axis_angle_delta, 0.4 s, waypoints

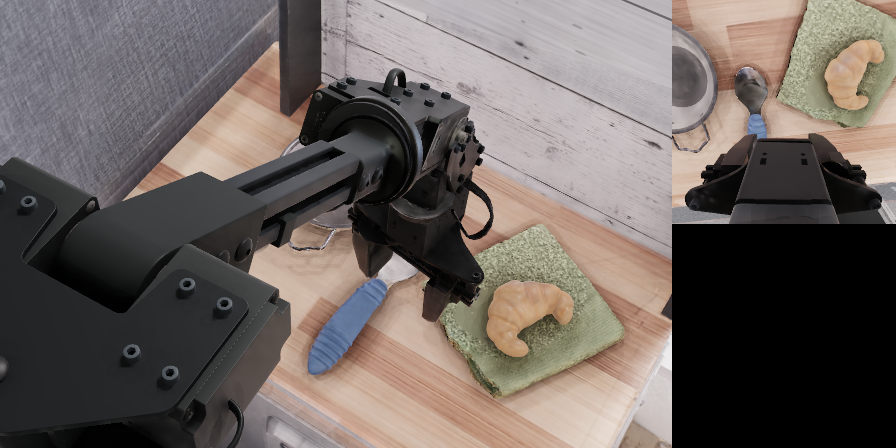R 271 22 61, -1 0 -100, -11 -99 1, 46. Camera -12 -121 599, 45 32 -83, 58 -82 0

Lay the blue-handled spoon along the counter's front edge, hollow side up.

position: -2.3 2.9 -1.5; rotation: 0.01 -0.06 1.00 5.4; gripper: 4.6
